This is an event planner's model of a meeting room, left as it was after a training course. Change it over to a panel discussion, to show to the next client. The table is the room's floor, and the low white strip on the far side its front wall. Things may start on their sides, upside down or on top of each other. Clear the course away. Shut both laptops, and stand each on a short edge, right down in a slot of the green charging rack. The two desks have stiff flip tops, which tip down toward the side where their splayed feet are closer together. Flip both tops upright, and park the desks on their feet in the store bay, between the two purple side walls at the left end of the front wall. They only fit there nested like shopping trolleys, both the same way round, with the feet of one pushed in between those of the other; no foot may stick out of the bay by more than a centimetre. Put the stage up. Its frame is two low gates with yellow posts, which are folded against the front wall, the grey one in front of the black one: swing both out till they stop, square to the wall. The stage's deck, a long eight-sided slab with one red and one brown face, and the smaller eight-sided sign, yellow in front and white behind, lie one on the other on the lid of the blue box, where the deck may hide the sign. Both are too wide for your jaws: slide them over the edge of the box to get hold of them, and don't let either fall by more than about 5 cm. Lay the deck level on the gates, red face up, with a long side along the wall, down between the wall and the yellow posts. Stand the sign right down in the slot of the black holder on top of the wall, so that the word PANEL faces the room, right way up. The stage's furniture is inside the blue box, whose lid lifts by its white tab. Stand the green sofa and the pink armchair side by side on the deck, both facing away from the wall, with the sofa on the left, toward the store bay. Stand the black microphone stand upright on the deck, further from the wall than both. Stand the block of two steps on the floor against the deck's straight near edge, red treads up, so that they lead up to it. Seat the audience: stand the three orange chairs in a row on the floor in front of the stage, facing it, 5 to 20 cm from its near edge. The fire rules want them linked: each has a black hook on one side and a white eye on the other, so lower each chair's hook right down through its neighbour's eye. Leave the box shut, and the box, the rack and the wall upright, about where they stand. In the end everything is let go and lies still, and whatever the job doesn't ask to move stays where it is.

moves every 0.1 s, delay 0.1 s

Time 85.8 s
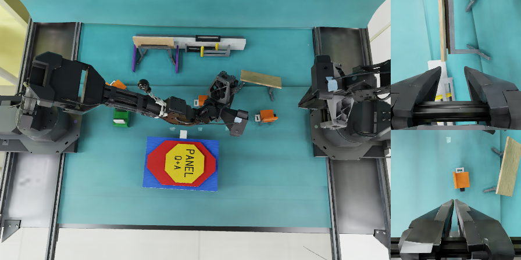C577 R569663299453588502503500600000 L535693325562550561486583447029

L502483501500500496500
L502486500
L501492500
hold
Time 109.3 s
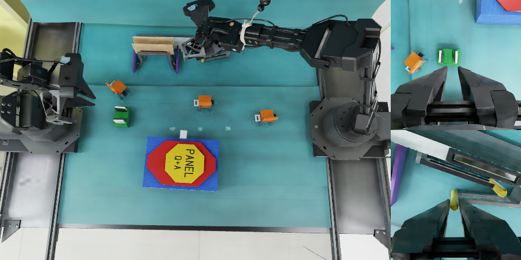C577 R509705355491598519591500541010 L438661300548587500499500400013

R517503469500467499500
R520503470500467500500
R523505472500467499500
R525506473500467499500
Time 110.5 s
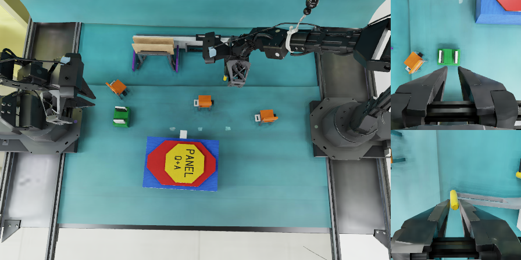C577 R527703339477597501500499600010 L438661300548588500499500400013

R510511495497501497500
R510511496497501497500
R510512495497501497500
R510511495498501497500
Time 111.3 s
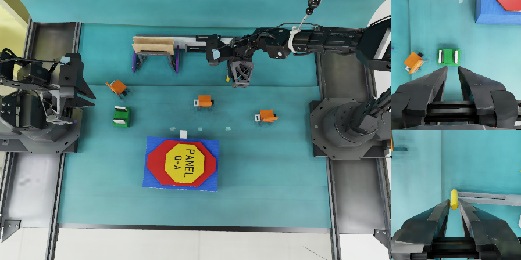C577 R530704339478598499497500600010 L438661300548588500499500400013

R502505498
R501504498
R501504498
R501504499
R501503499
R501504499
R501503499
R500502499
R501503499
R500502499
R501503499
R501503499500500499515
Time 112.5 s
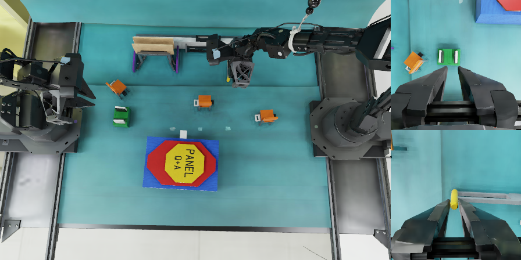C577 R530705339478598499498501600010 L438661300548588500499500400013

R500502499500500500515
R500500500500499500509
R499498500
R499497500
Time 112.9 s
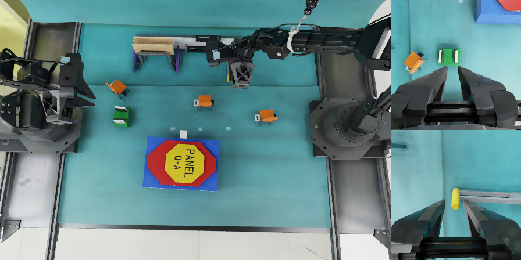C577 R531706338480598498499502600024 L438661300548588500499500400013

R499499500
R501486501
R504475501
R500469508505487500500
R494470517509475499500
R488477525512467498500
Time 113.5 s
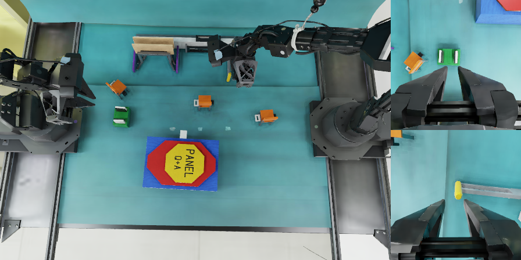C577 R532700339483599498482499598024 L438661300548588500499500400013

R485484527513463496500
R485491528513462494500
R485493529512462493500
R485493528512461492500
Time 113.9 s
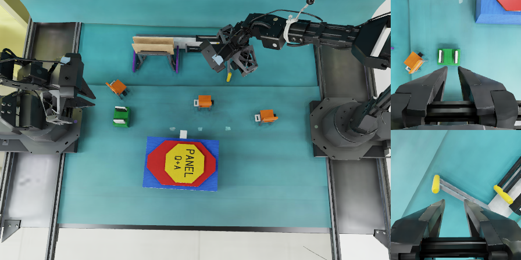C577 R528697348489599505437489577024 L438661300548588500499500400013

R486492529511461492500
R485492529511461491500
R486492529510462490500
R488492529510463489500
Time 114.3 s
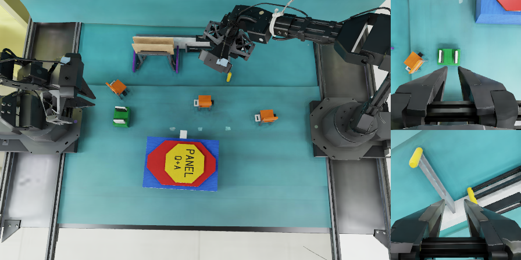C577 R525696356496599512409491540024 L438661300548588500499500400013

R488491529510462488500
R491492520507476492500
R494492511503491497500
R497493504
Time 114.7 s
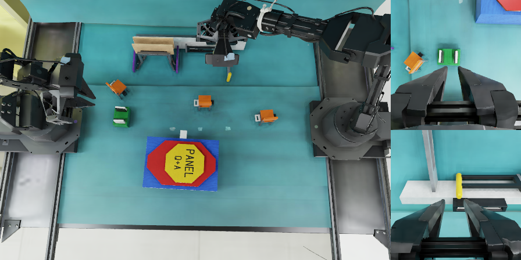C577 R522695364502598519400502502024 L438661300548588500499500400013

R498494503
R497495503
R497495503
R498495502
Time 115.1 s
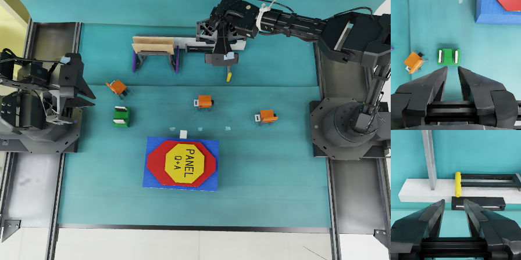C577 R522695364502598519400502502024 L438661300548588500499500400013

R499497501
R500498501
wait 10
R499509502501500501500
R499517504502500501500
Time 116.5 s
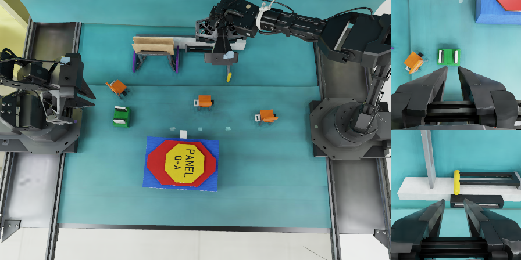C577 R521694365501598520400501502024 L438661300548588500499500400013

R501519502
R504523501
R504524500
R505524501
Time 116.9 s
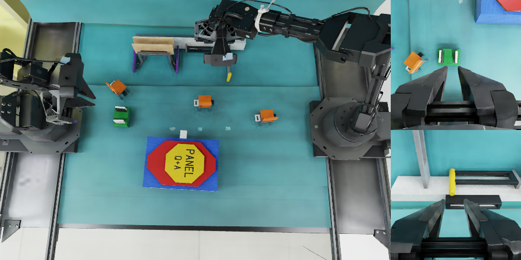C577 R520698366499597522400499500024 L438661300548588500499500400013

R506522501
R506521501
R505519500
R505519500
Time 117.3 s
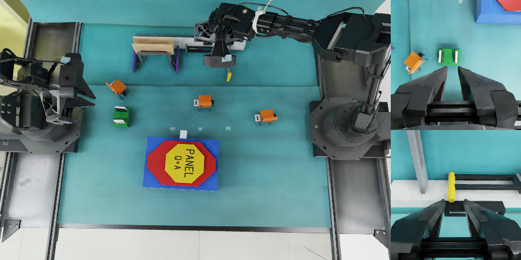C577 R520701367499597522400499501024 L438661300548588500499500400013

R506516499
R506512498
R506511498
R506510499
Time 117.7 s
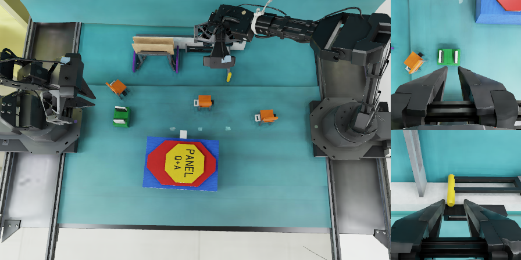C577 R520703367499597522400499500024 L438661300548588500499500400013

R505510498500501498495
R506511498499501498495
R505508498499500499495
R504508498499500499495
R503507499499500499495
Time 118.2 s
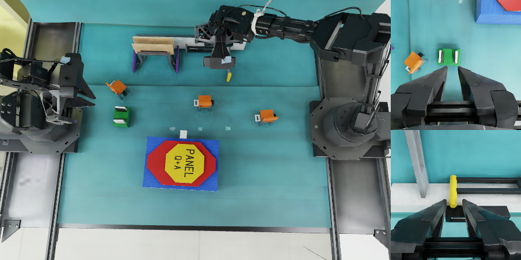C577 R520703367500597523400500501019 L438661300548588500499500400013

R502507499499500499495
R502508498499500499495
R503508499499500499495
R502507498499500499495
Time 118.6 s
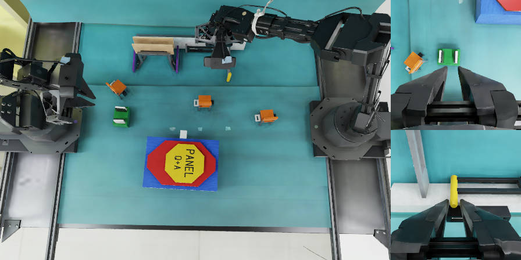C577 R521703367500597523400500501012 L438661300548587500499500400013

R502507499499500499495
R502507500499500499495
R501507499499500499495
R502508499499500499495
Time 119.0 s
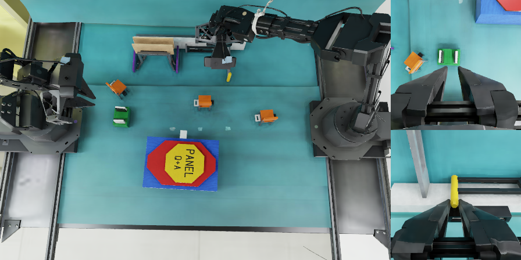C577 R521703367500597523400500501009 L438661300548587500499500400013

R502507499499500499508
R500505499
R499502500500500500500
R500503500
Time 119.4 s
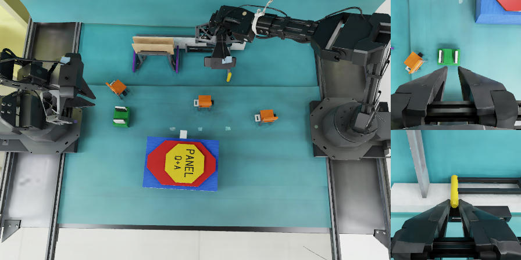C577 R521703367500597523400500501009 L438661300548587500499500400013

R500504499
R500503500
R500503500
R500503500
R500504500
R499503500
R500503500
R500503500
R500503500
R500503500
R500504500
R500503500
R500503500
R499503491499510500500
R499505481497520500500
R496505474497525501500
R494505470496524500500
R491505469496524500500
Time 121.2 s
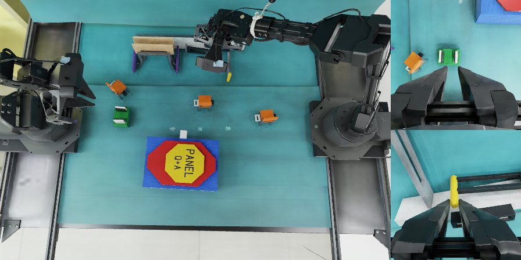C577 R520704362504598521405497530009 L438661300548587500499500400013

R488505468496524500500
R485504469496525501500
R482502470496524501500
R480502472496524502500
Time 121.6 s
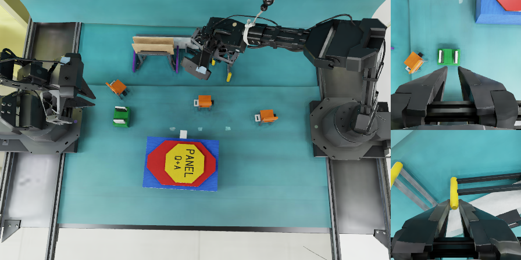C577 R518705354510598515421499561009 L438661300548587500499500400013

R478502473497524502500
R474500475498524503500
R472500478498524503500
R470499482499524504500
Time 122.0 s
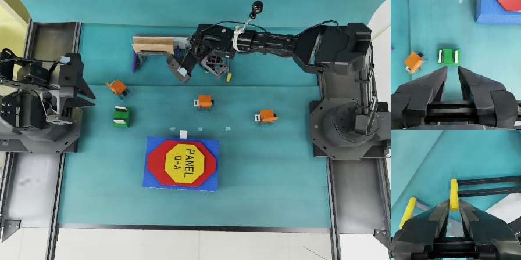C577 R511706346512599509445499583009 L438661300548587500499500400013

R470497485499525505500
R470496489499525505500
R470497492499526504500
R471496496499524504500
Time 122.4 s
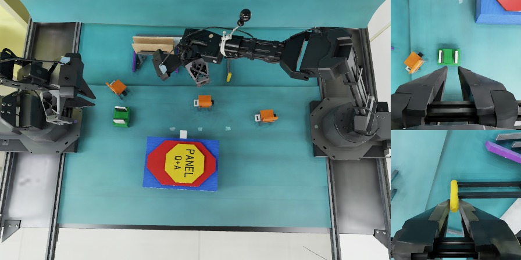C577 R503706341511599504471499596009 L438661300548587500499500400013

R473496498500522504500
R476496501500520504500
R478497502501519503500
R485496503501512503500
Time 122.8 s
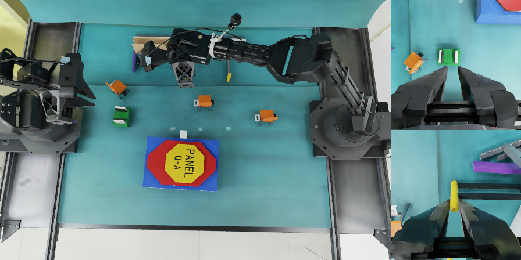C577 R494706340509600501502499600009 L438661300548587500499500400013

R491496503501505503500
R493496502
R494496503
R494496503
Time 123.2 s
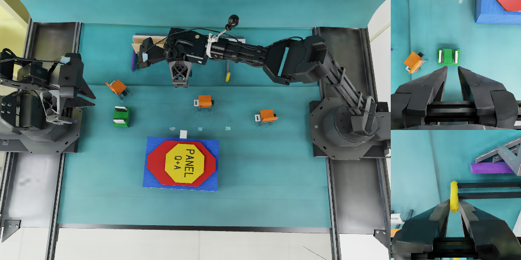C577 R494706340509600501506499600009 L438661300548588500499500400013

R493496502
R494496503
R494496503
R494496503
R494496503
R494496503
R494496503
R494496503
R495496503
R496496502
R497496500
R498496501
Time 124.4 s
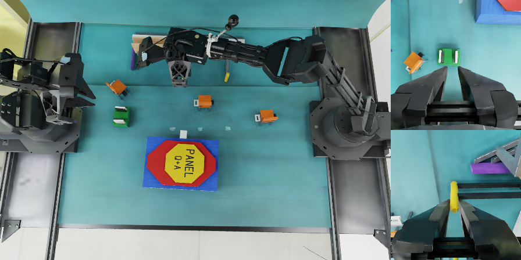C577 R493706340508600501506498600009 L438661300548588500499500400013

R497496500
R498497500
R498496500
R499496500
R499497500
R500498500
R500498500
hold
R500498499
R500498499
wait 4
R500499500500500500516
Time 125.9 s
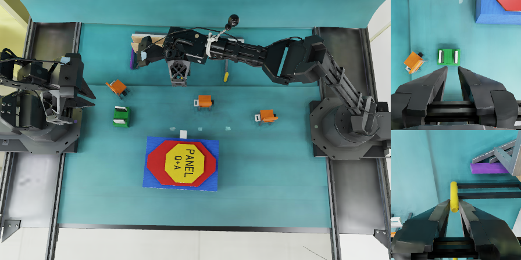C577 R492706340507600501506498600009 L438661300548588500499500400013

R500499499500500500516
R501499500500500499509
R502501499
R502502500
